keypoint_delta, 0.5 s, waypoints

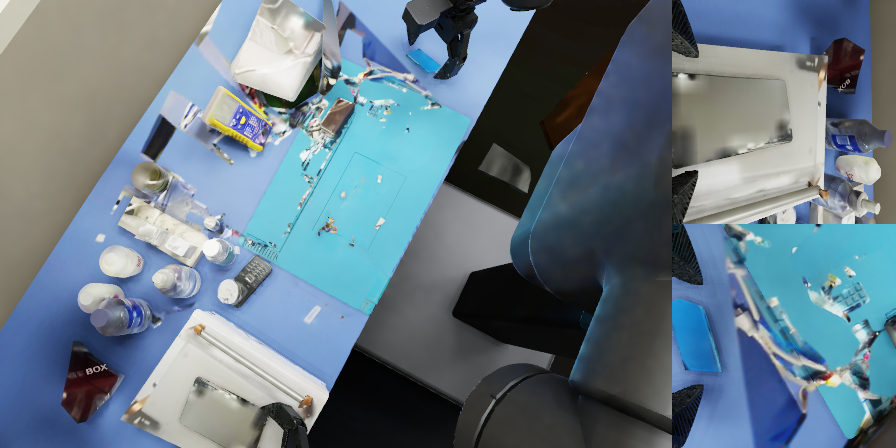R 186 869 512, -21 97 -11, -54 -1 84, 87. L -155 774 -205, -62 71 35, 50 1 87, 95. Camera 869, 0 98 18, 100 0 0

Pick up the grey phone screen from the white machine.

R500512499496501505501500497 L500514503499498500499498500
